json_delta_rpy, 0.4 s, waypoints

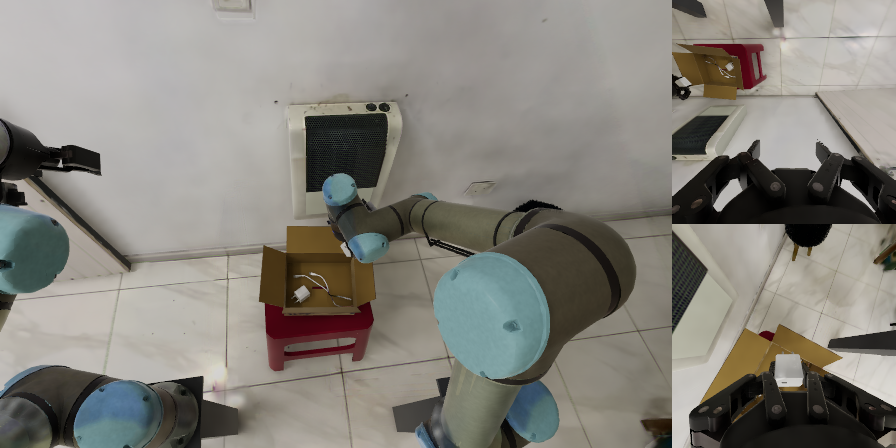R 428 -77 713, 3 -19 -98, -88 -47 6, 42. L 370 456 1121, 47 3 -88, -8 100 -1, 88. Camera -22 49 1617, 50 -8 -86, -3 -100 8

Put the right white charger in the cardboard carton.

{"right": {"position": {"x": -19.5, "y": 34.4, "z": -1.0}, "rotation": {"roll": -6.7, "pitch": -7.0, "yaw": 9.6}, "grip": 0.03}}
